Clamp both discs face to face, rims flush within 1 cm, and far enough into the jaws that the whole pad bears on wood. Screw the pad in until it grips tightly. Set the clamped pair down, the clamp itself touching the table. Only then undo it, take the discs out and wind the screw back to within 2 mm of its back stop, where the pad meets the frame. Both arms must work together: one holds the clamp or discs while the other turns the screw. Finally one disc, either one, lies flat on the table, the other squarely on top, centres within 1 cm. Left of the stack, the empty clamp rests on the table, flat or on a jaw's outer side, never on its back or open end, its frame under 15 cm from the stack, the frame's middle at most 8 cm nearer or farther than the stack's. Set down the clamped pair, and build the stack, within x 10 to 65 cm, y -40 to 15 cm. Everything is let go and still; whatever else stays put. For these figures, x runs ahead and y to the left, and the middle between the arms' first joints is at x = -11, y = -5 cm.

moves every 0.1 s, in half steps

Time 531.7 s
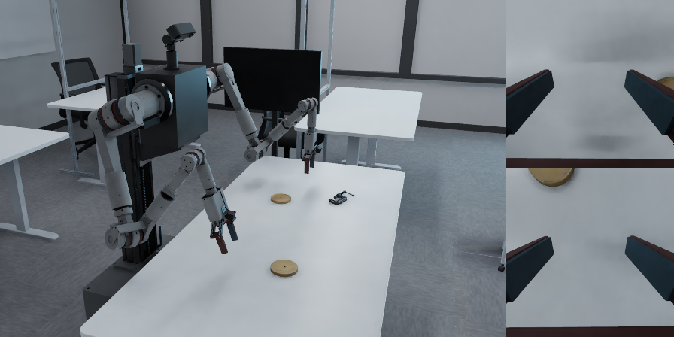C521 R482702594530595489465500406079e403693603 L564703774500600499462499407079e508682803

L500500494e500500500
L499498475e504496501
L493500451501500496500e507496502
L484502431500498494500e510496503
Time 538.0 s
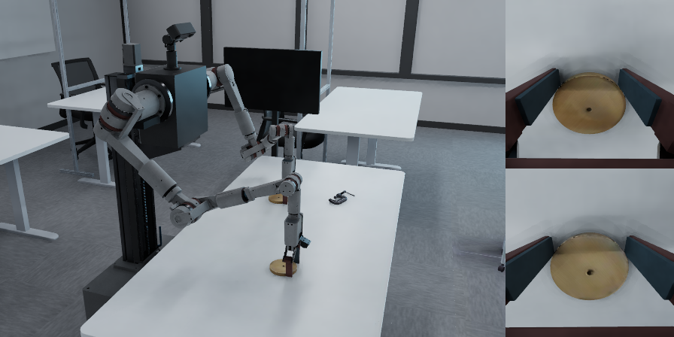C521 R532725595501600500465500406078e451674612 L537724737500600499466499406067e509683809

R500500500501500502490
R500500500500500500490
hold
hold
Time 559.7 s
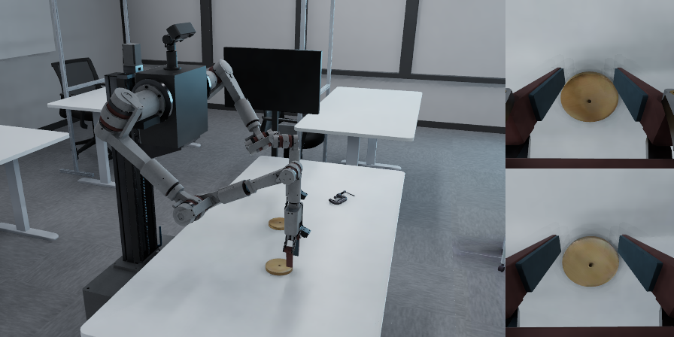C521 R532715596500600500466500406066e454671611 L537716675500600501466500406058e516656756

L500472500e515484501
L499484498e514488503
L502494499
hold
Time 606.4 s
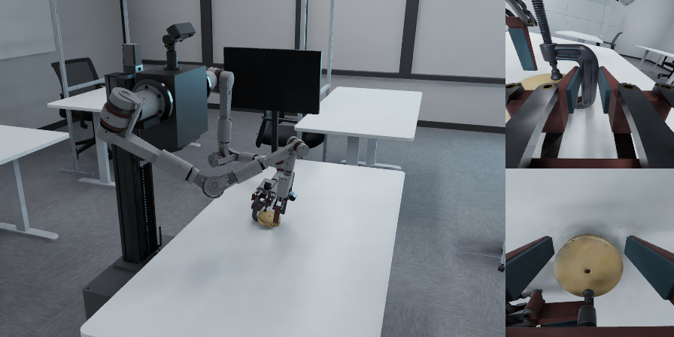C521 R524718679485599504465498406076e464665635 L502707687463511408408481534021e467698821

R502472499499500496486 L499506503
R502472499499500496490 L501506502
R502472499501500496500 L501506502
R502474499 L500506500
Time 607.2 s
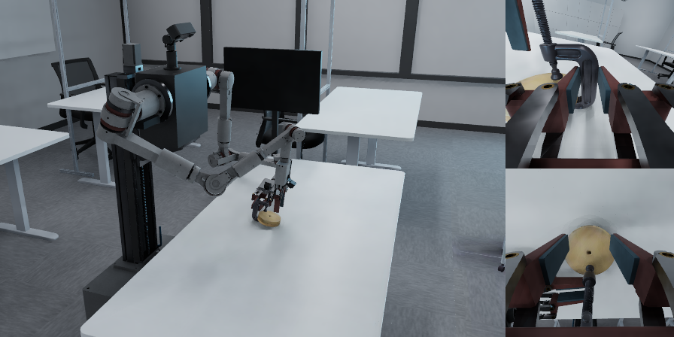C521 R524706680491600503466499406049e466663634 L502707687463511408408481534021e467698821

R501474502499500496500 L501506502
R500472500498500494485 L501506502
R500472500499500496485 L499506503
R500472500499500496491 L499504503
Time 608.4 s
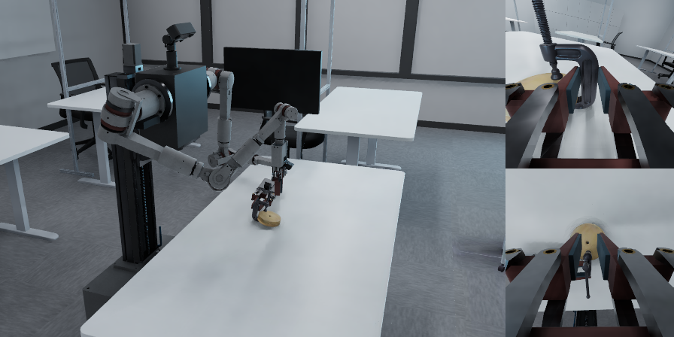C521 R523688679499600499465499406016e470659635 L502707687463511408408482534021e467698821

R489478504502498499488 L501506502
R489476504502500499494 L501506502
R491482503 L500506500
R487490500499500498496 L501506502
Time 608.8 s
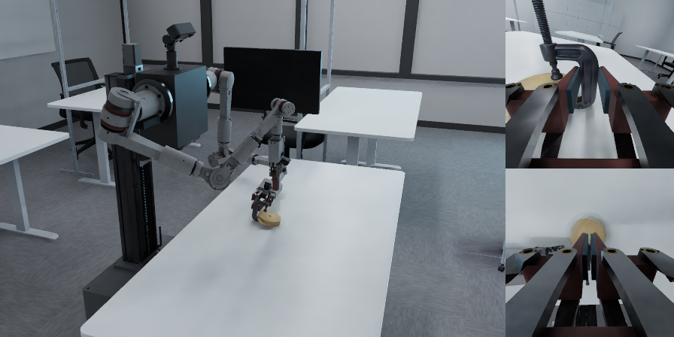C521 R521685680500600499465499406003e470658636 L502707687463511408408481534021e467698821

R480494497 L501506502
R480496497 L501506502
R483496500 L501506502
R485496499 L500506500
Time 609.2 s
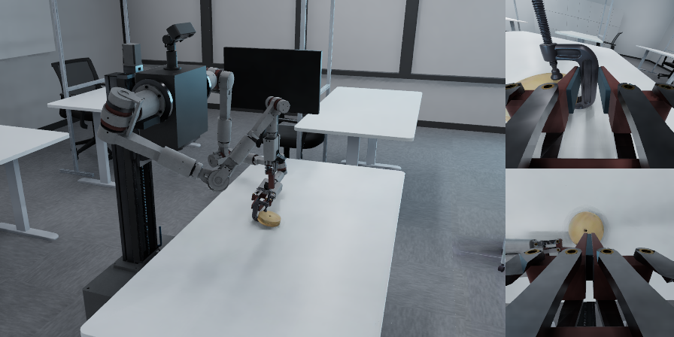C521 R517683680501600499465499406000e469660637 L502707687463511408408481534021e467698821

R489498498 L501506502
R489500498 L499506503
R487502498 L501504502
R489502498 L501506502
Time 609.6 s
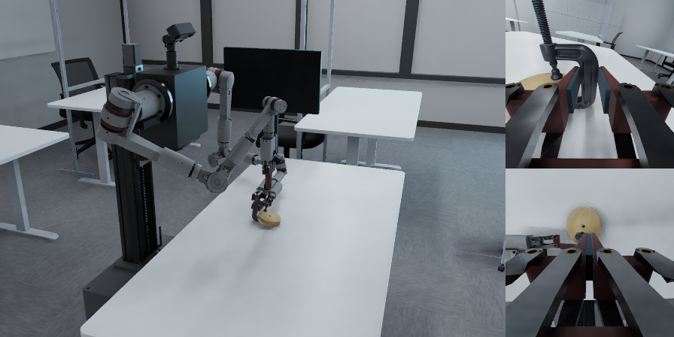C521 R514683680501600499465499406000e468661636 L502707687463511408408482534021e467698821

R490502497 L501506502
R491500499 L501506502
R491500499 L499506503
R493502498 L501506502
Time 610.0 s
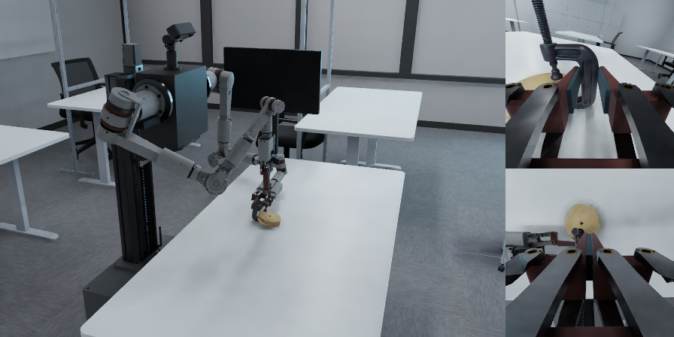C521 R512683679501600499465499406000e467662636 L502707687463511408408482534021e467698821

R494502500 L501506502
R493500498 L501506502
R493500498 L501506502
R496500499 L501506502
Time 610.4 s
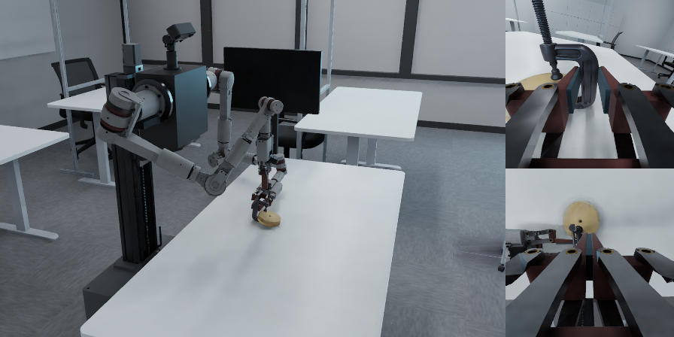C521 R511683679501600499465499406000e466663636 L502707687463511408408482534021e467698821

R496500499 L501506502
R496500499 L500506500
R496500499 L500506500
R496502499 L501506502
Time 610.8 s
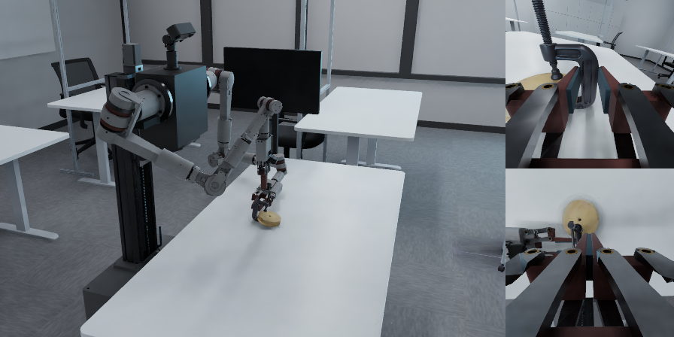C521 R510683679501600499465499406000e466663636 L502707687463511408408481534021e467698821

R496502499 L501506502
R496500499 L501506502
R496500499 L501504502
R495500498 L501506502
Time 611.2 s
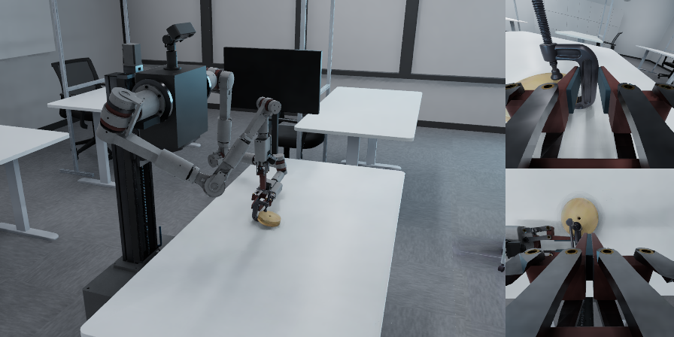C521 R509684679501600499465499406000e466664636 L502707687463511408408481534021e467698821

R495500498 L501506502
L501506502
L501506502
L501506502
L501506502
L499506503
L499506503
L501506502
L501506502
L501506502
L500506500
L501506502
L501506502
L500504500
L501506502
R508506497 L501506502
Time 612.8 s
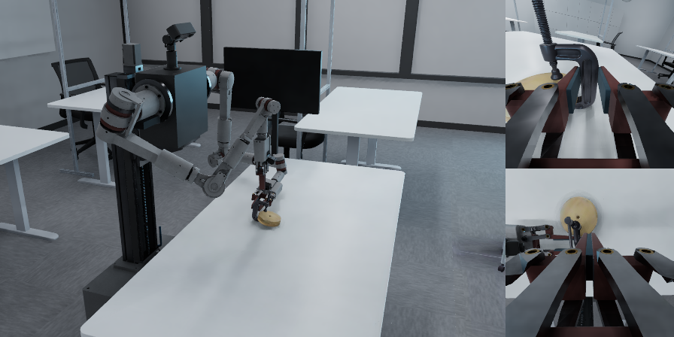C521 R509684679501600499465499406000e465664636 L502707687463511408408481534021e467698821

R516510492 L501506502
R512516493 L501506502
R507522495 L501506502
R503526497 L501506502
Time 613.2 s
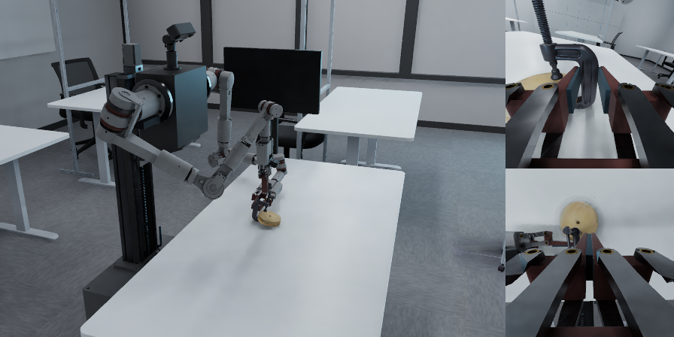C521 R511687678501600500465500406000e464665634 L502707687463511408408481534021e467698821

R499528498 L498506501
R497518499 L499506503
R493504509 L501506502
R488498519 L501506502
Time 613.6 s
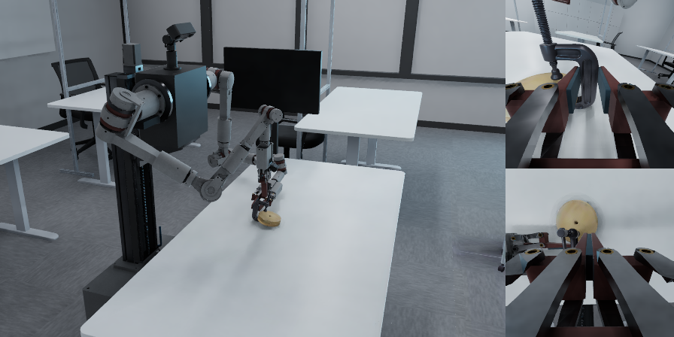C521 R511690677500600499465500406000e463667634 L502707687464511408408482534021e467698821

R485496523 L501506502
R488496519 L500504500
R497498520 L501506502
R503500525 L501506502
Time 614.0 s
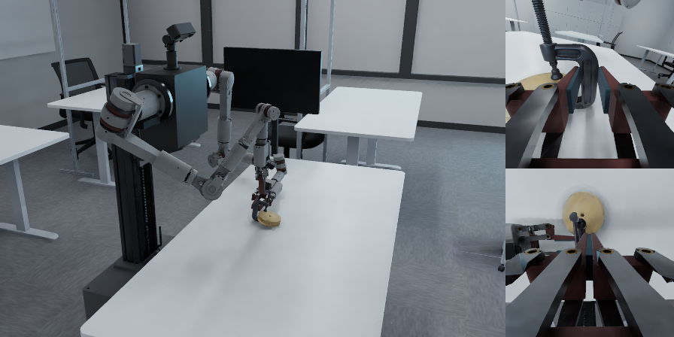C521 R508690683501600499465500406000e463667637 L502707687463511408408482534021e467698821

R504500528 L501506502
R503500526 L499506503
R512500521 L501506502
R519502518e514482503 L501506502
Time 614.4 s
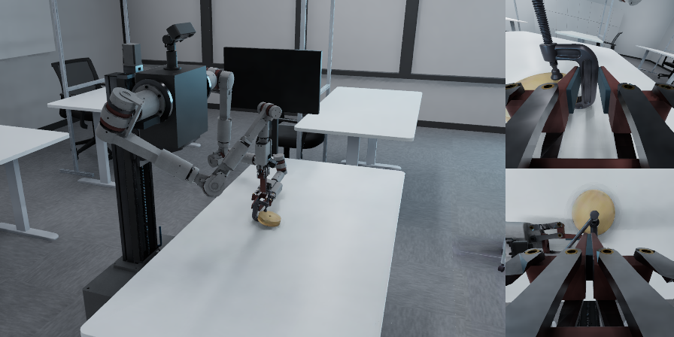C521 R510690688500600499465500406000e464666641 L502707687464511408408481534021e467698821

R521502518e516482503 L500504500
R519502512 L500506500
R521502505 L501506502
R525504499 L501504502
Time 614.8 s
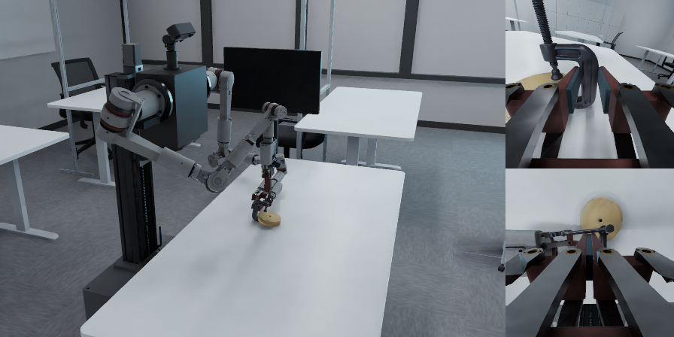C521 R515691690500600500465500406000e466663641 L502707687464511408408481534021e467698821

R526506497 L499506503
R525504497 L499506503
R520504491 L501506502
R517504481 L500506500
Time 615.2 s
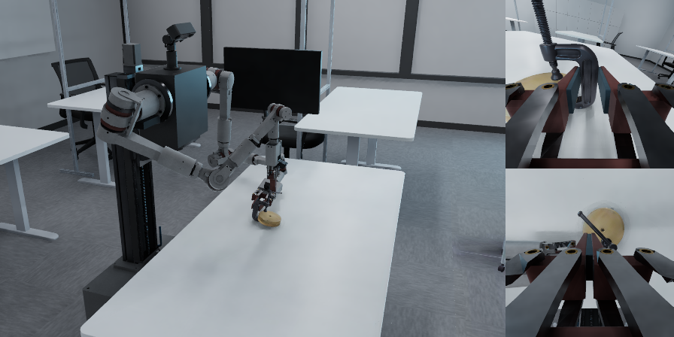C521 R520692689500600500465500406000e468661641 L502707687464511408408481534021e467698821

R517504477 L500506500
R516504479 L499506503
R506502476 L499506503
R499502473 L501506502
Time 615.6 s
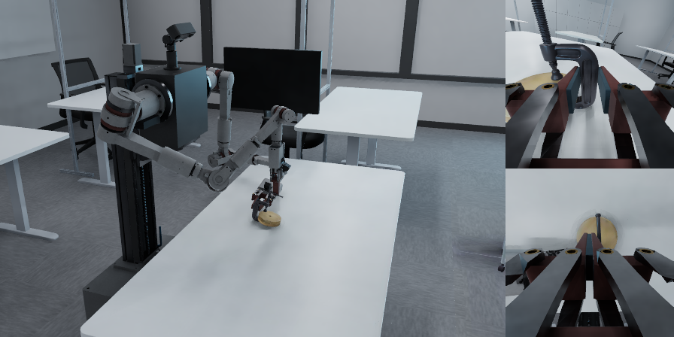C521 R522693684501600499465500406000e468661637 L502707687464511408408481534021e467698821

R498502471 L501506502
R497502475 L501506502
R490500478 L501506502
R482498481 L501506502
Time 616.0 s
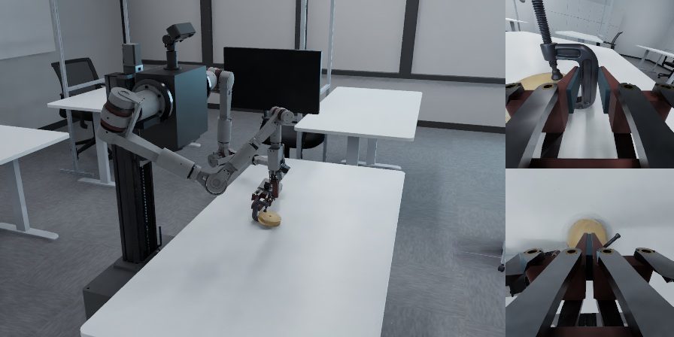C521 R521692679501600499465499406000e467662633 L502707687463511408408482534021e467698821

R481498482 L501506502
R481500483 L501506502
R478498493 L501504502
R475496501 L501504502
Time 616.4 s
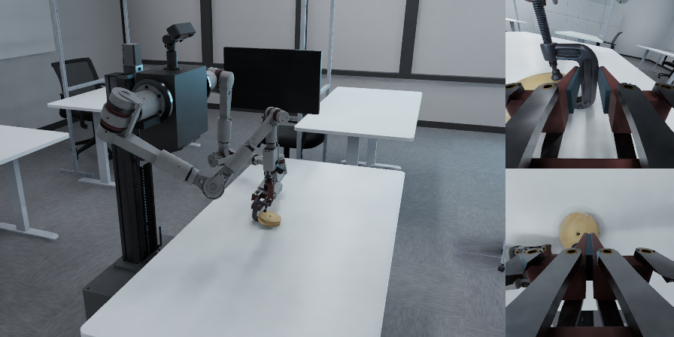C521 R517692676501600499465499406000e465665631 L502707687463511408408482534021e467698821

R474496503 L500506500
R475496503 L501506502
R480496509 L501506502
R483496517 L500506500
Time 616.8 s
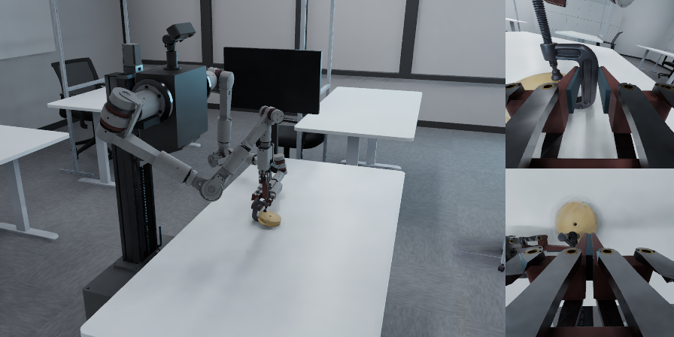C521 R511691677501600499465499406000e463667632 L502707687463511408408482534021e467698821

R482496521 L501506502
R484496521 L501506502
R494498524 L501506502
R501498527 L501504502
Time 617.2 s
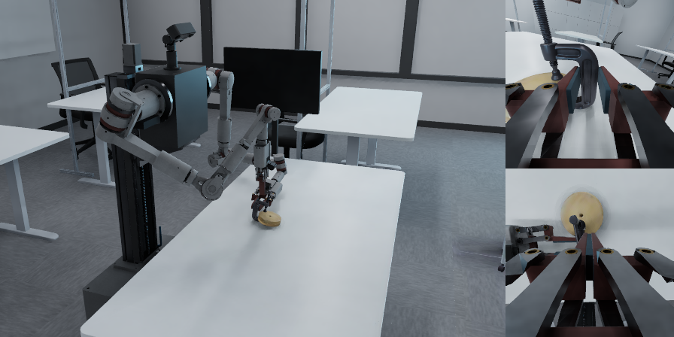C521 R508690682501600499465500406000e463667636 L502707687463511408408482534021e467698821

R502498529 L501504502
R501498525 L501506502
R508500523 L501506502
R518502519 L501506502
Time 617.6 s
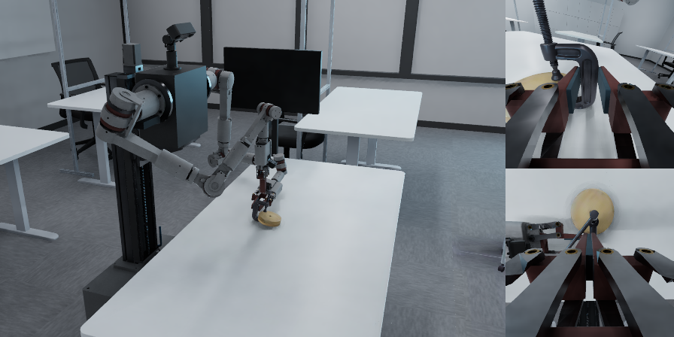C521 R509690687500600499465500406000e464666639 L502707687463511408408481534021e467698821

R519502518 L500506500
R519502517 L500506500
R522502509 L499506503
R526504501 L499506503
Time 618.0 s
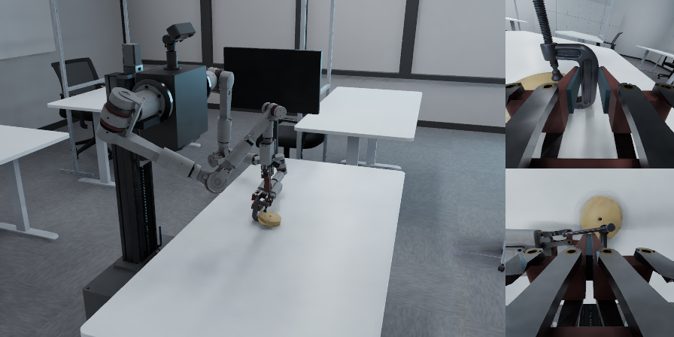C521 R514691690500600500465500406000e466663641 L502707687464511408408481534021e467698821

R527504499 L501506502
R523504498 L501506502
R520504491 L501506502
R519504482 L501504502
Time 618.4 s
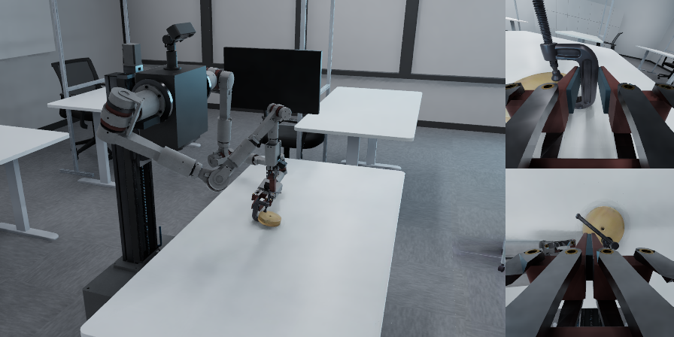C521 R519692690500600500465500406000e467662641 L502707687464511408408481534021e467698821

R518504481 L500506500
R517504481 L500506500
R509504478 L501506502
R501502474 L499506503
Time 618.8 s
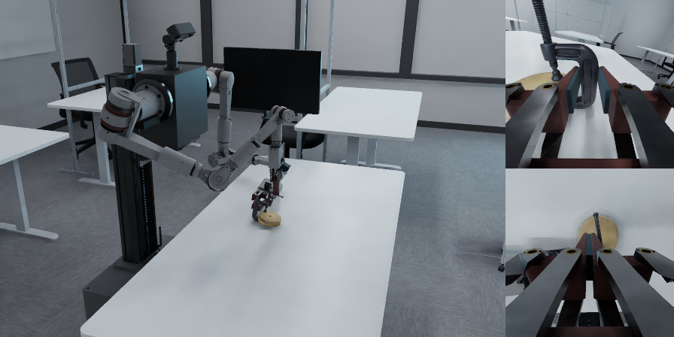C521 R522693685500600499465499406000e468661638 L502707687464511408408481534021e467698821

R498502471 L501506502
R499502475 L501506502
R492500477 L501506502
R484498480 L501506502
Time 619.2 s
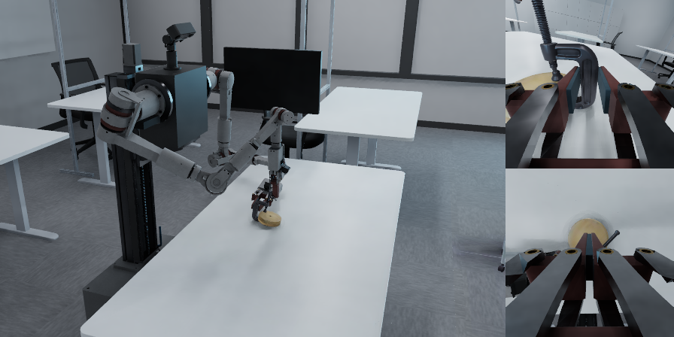C521 R521693680501600499465499406000e467662634 L502707687463511408408482534021e467698821

R482500479 L501506502
R482500481 L501506502
R480498490 L501506502
R474496499 L501504502
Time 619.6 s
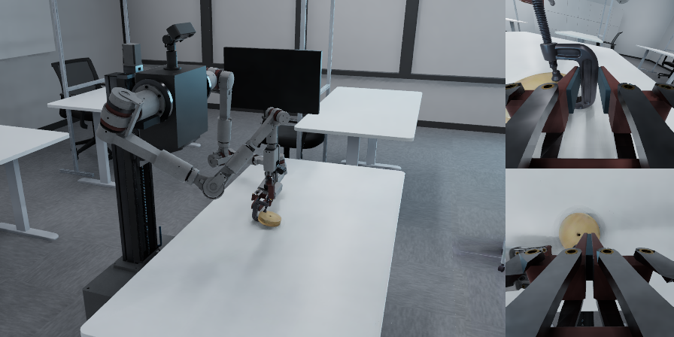C521 R516692677501600499465499406000e465665631 L502707687463511408408482534021e467698821

R473496501 L501504502
R477496500 L501506502
R479496507 L501506502
R481496518 L501506502
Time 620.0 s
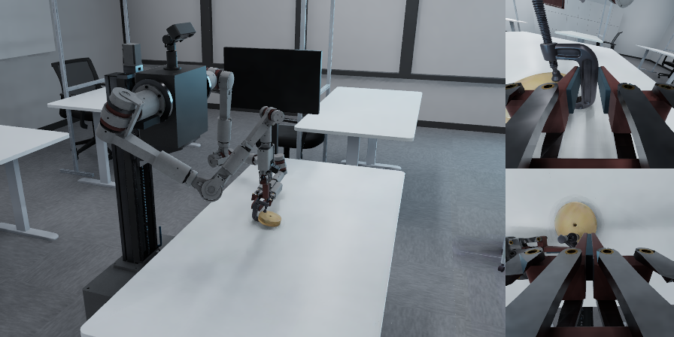C521 R511692677501600499465499406000e463667632 L502707687463511408408482534021e467698821

R482496519 L501506502
R483496519 L501506502
R491496522 L500506500
R497498527 L501506502
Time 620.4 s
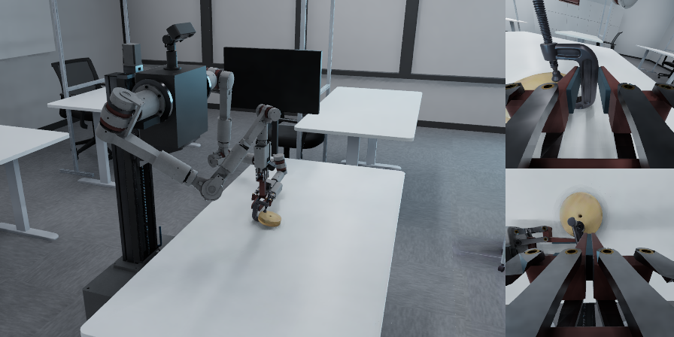C521 R508691682501600499465500406000e463667635 L502707687463511408408482534021e467698821

R499498528 L501506502
R501498525 L501506502
R508502523 L501506502
R516502522 L500506500
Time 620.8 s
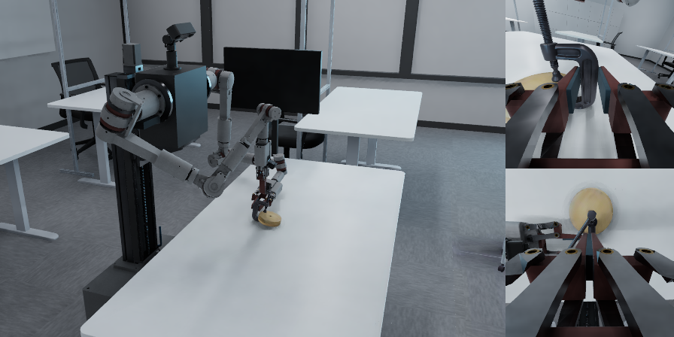C521 R509691686500600499465500406000e463666639 L502707687463511408408482534021e467698821

R518502521 L501504502
R516502520 L501506502
R519502510 L499506503
R525504504 L499504503
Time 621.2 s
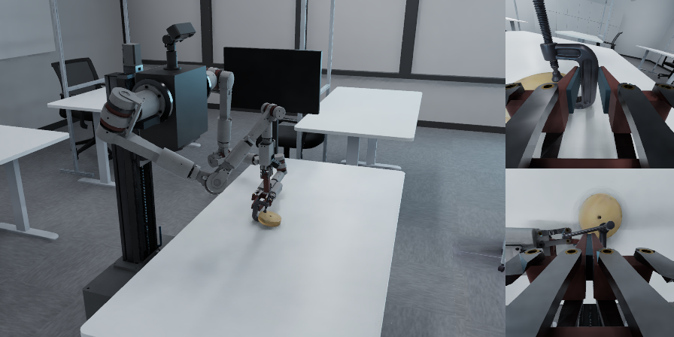C521 R514691690500600499465500406000e465664641 L502707687464511408408481534021e467698821

R528504501 L500506500
R525504499 L500506500
R521504493 L501506502
R520504484 L501506502
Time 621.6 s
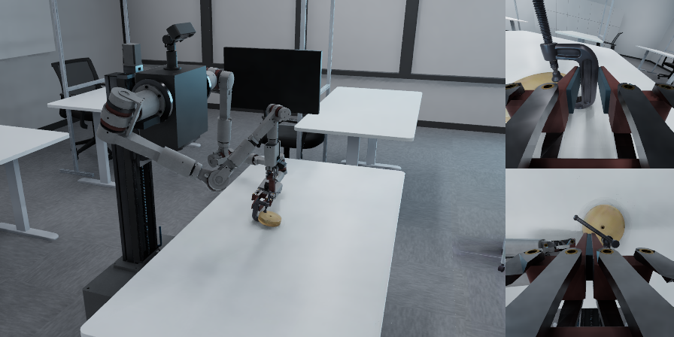C521 R519692690500600500465500406000e467662641 L502707687464511408408481534021e467698821

R520504480 L499506503
R517504483 L499506503
R510504480 L500506500
R503502473 L501506502
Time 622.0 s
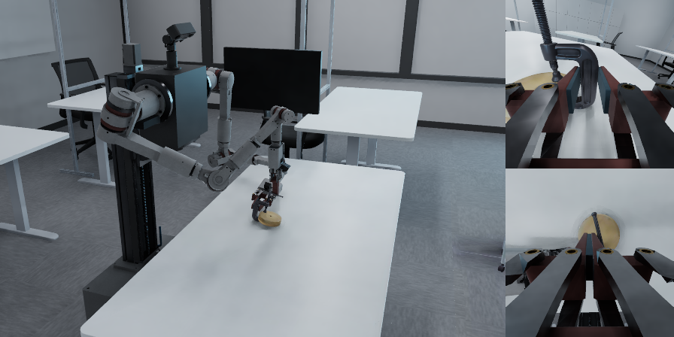C521 R522693685500600499465499406000e468661638 L502707687464511408408481534021e467698821

R502502470 L501506502
R501502474 L500506500
R494500477 L501506502
R484500478 L501504502
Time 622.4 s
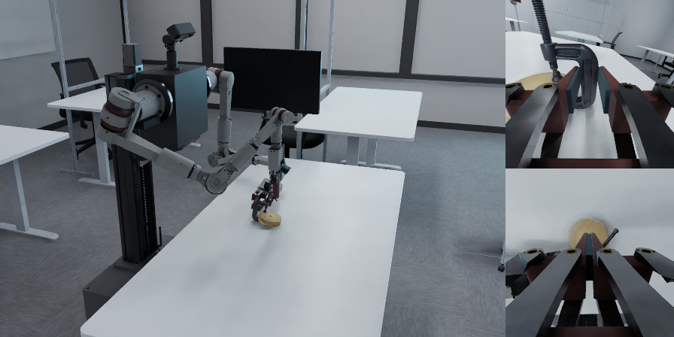C521 R521693680501600499465499406000e467662634 L502707687463511408408482534021e467698821

R482500479 L501506502
R484498480 L501506502
R481498490 L501506502
R475496496 L501506502
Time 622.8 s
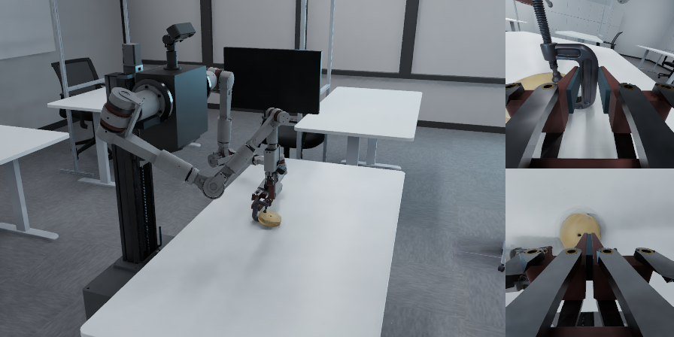C521 R517693677501600499465499406000e465665632 L502707687463511408408482534021e467698821

R473496497 L501504502
R476496498 L501506502
R479496507 L500506500
R480496516 L501506502
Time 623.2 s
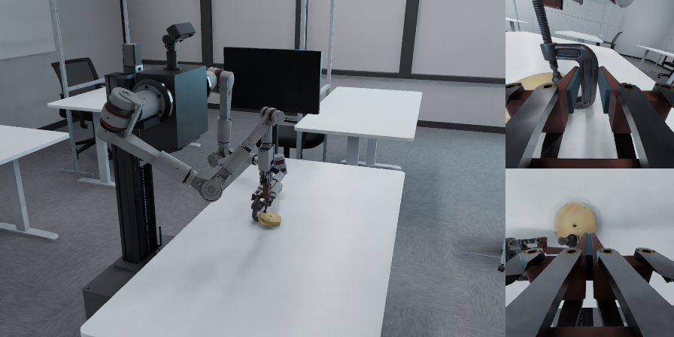C521 R512692677501600499465499406000e463667632 L502707687463511408408482534021e467698821

R479496518 L501506502
R481496518 L501506502
R490498520 L501506502
R497498527 L501506502
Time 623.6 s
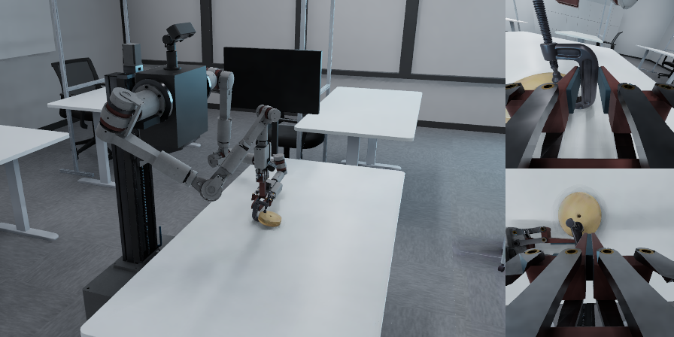C521 R509691681501600499465500406000e463667635 L502707687463511408408482534021e467698821

R498498529 L501506502
R497498527 L501504502
R506500523 L501504502
R515502522 L501506502
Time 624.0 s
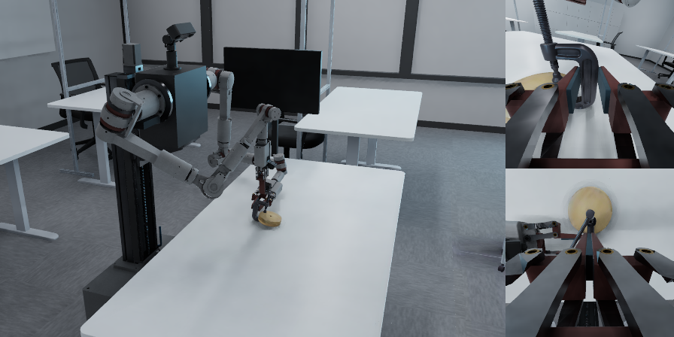C521 R509691687500600499465500406000e463666639 L502707687463511408408481534021e467698821

R516502522 L500506500
R516500520 L501506502
R519502512 L499506503
R525504506 L498506501
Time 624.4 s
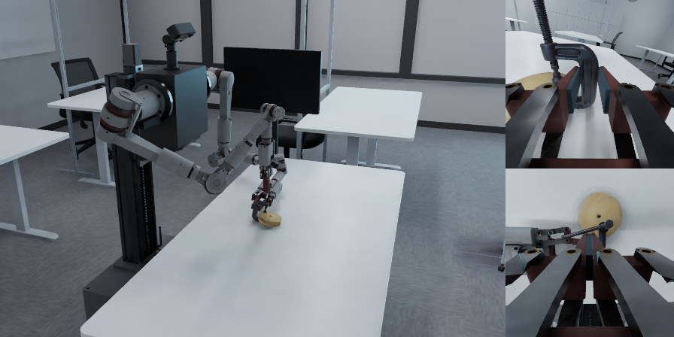C521 R513692690500600500465500406000e465664641 L502707687464511408408481534021e467698821

R527504503 L501506502
R522504503 L501506502
R521504494 L501506502
R522504485 L501506502
